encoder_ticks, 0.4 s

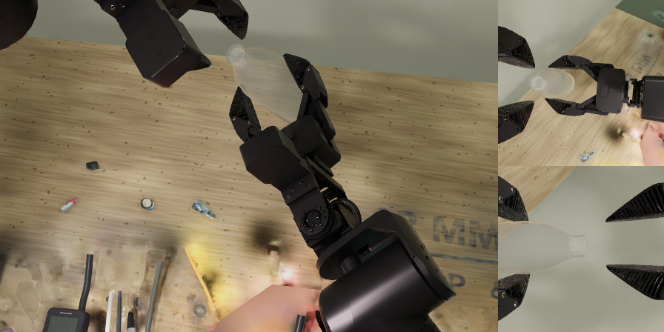R joints -22 -20 34 -107 5 37 -4, 643 -72 122, 95 25 -20, 32 -78 53, 66. L joints -91 19 -79 -49 1 -33 -69, 612 -14 224, 14 -51 -85, -40 76 -52, 44. Camera 157 1 866, 43 -6 -90, -2 -100 6
1797,1821,2435,834,2107,2472,1998,66,1007,2266,1149,1486,2054,1669,1268,44

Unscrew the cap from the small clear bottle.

1797,1821,2435,834,2107,2472,1998,52,1014,2236,1143,1534,2040,1649,1284,44
